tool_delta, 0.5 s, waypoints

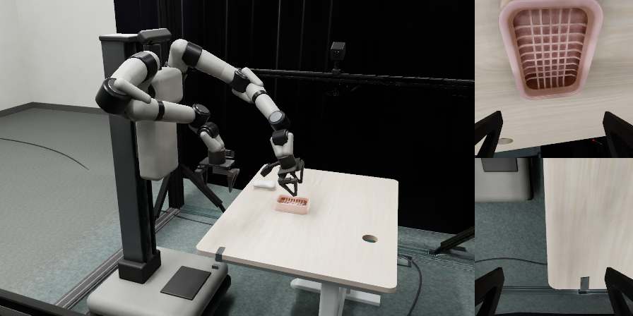R -66 582 1312, 1 100 0, 94 -1 -34, 89. L 216 633 1426, 37 93 1, 33 -14 93, 89. Camera 724, 0 34 94, 100 0 0

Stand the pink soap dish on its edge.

R499499501500500500500 L520495538500500500499
